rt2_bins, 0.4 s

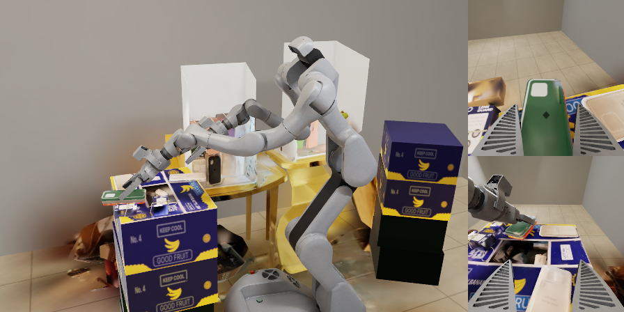R 485 -248 117, 83 17 -53, 19 -98 -1, 119. L 758 -79 44, 75 -8 -66, -11 -99 0, 104. Base. Camera 645 1653 815, -19 -92 -34, -98 21 0

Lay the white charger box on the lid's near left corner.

0 128 128 128 128 128 128 2 129 128 129 129 127 128 26 128 128 128
